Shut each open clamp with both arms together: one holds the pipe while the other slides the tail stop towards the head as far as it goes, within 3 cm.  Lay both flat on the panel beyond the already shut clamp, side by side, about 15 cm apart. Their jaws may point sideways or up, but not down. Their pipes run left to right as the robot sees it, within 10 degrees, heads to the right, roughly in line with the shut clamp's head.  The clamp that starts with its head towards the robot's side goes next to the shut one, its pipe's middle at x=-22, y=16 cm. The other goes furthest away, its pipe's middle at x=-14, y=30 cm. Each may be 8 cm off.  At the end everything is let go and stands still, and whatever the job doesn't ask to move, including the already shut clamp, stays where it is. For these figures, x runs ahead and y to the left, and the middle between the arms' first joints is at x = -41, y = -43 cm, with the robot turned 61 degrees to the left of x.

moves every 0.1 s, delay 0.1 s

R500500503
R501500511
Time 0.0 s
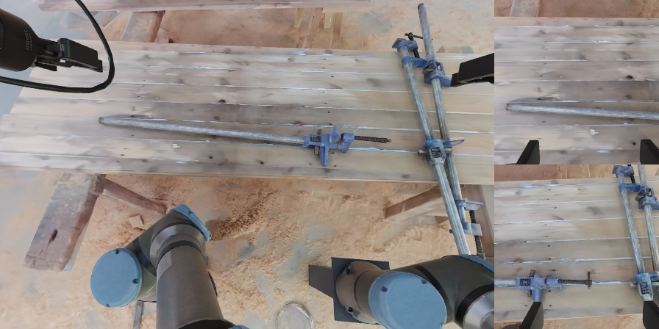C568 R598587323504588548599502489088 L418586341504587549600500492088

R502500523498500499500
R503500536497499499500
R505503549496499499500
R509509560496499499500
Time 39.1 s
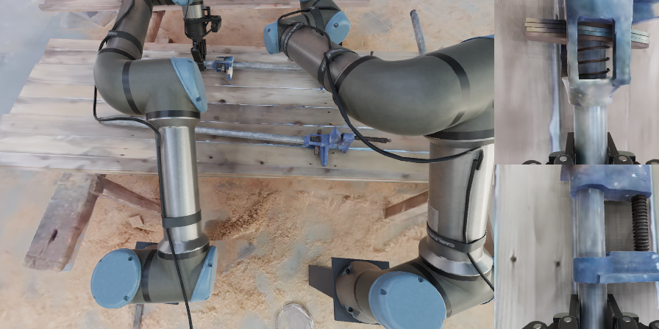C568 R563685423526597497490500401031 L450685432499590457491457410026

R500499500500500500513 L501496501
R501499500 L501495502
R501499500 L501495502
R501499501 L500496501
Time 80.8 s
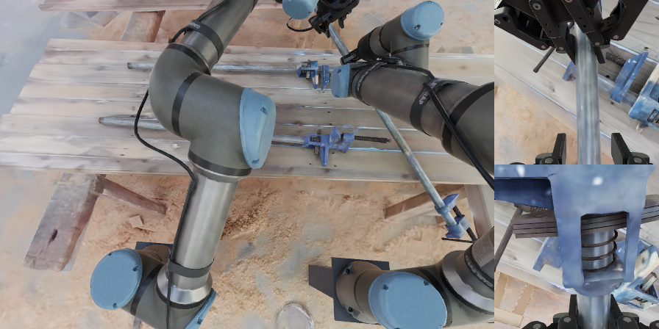C568 R582660410486586549410509458027 L570645427539591513415541467044

R499495502 L502509501
R499495502 L503507501
R499495502 L503507501
R499495502 L504508501
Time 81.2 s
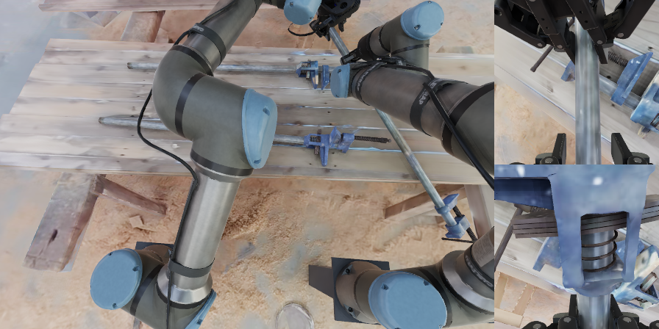C568 R582660410486586549410509458027 L571649427539591513415541466044

R499495502 L503507501
R499495502 L503508501
R499495502 L503506501
R499495502 L503505501
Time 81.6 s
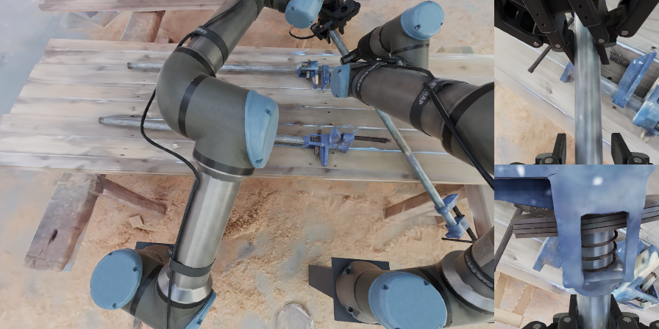C568 R582660410486586549410509458027 L572651428539591513415541466044

R499495502 L503505501
R499495502 L502504501
R499495502 L502504501
R499495502 L502503501
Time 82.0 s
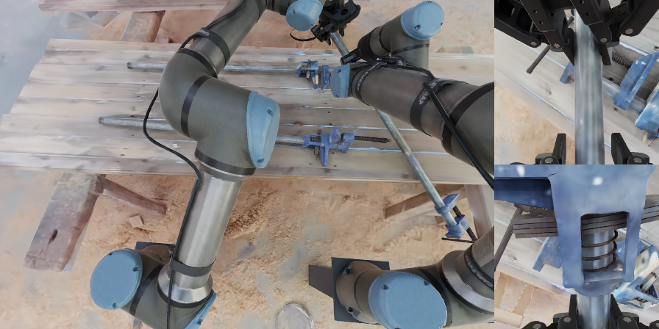C568 R582660410486586549410509458027 L573653428539591513415541466044

R499495502 L502503501
R499495502 L501503501
R499495502 L501502501
R499495502 L501502500
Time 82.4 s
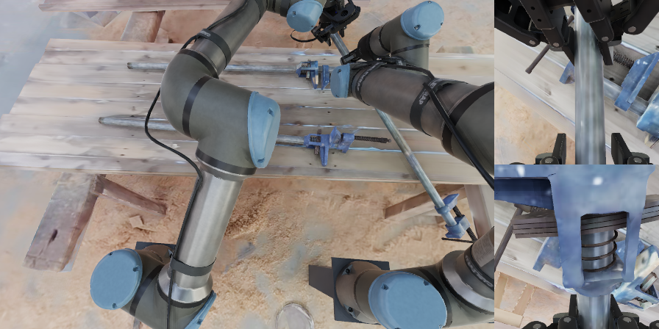C568 R582660410486586549410509458027 L573654428539591513415541466044

R499495502 L501502500
R499495502 L501503500
R499495502 L501503501
R499495502 L502503501
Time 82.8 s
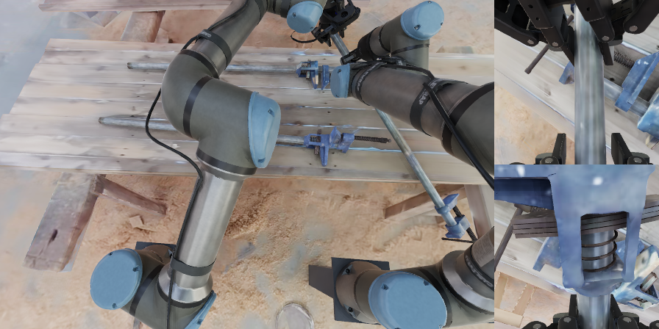C568 R582660410486586549410509458027 L574655428539591513415541466044

R499495502 L502502501
R499495502 L502502500
R499495502 L501502500
R499495502 L501502500
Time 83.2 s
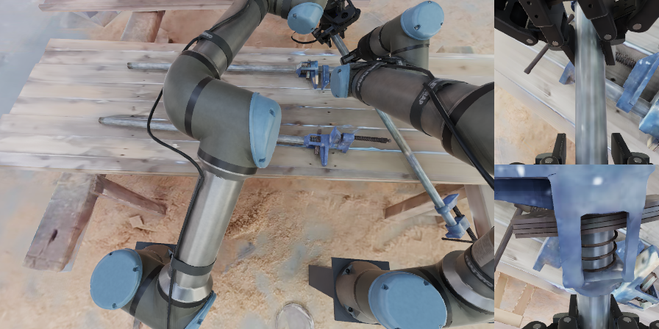C568 R582660410486586549410509458027 L574656429539591513415541466044

R499495502 L500502500
R499495502 L500501500500500500460
R499495502 L500501500500500500460
R499495502 L500500500500500500460
R499495502 L500500500500500500474
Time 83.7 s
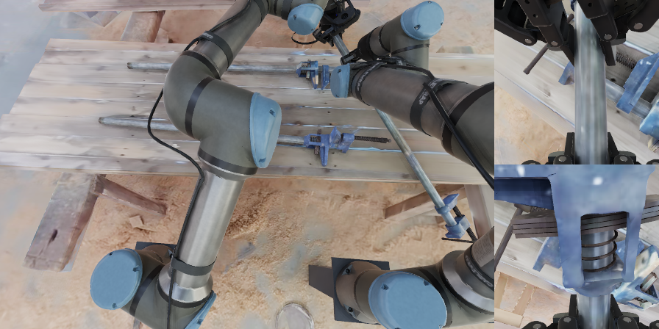C568 R582660410486586549410509458027 L574656429539591513415541466025

R498495501 L500500500500500500475
R498495501 L500500500500500500475
R498495501 L500500500500500500475
R498495502
R498495502
R498495502
R498495501
R498495502
R498495502
R498495502
R498495501
R498495501
R498495502
R498495502
R498495502
R498495502501500500517
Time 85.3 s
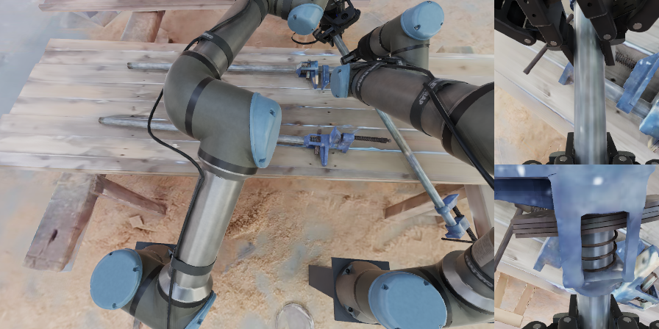C568 R582660410486586549410509458027 L574656428539591513415541466025

R498495502501500500517
R498495502501500500517
R499497500501500500513
L500498501
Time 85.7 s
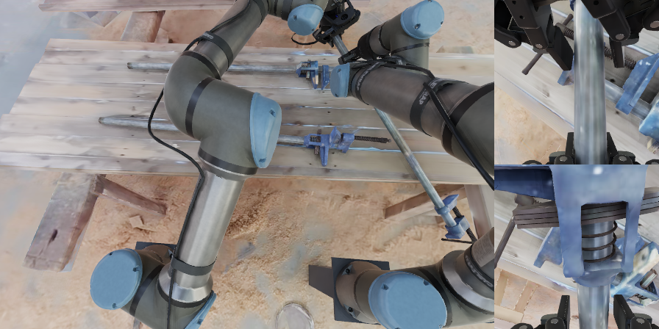C568 R581659411486586550410510458043 L574657428538591513415540466025

L500498501
L500498501
L500498500
L500498500
hold
L500497501
R501494497 L500497501
R502488493 L500497501
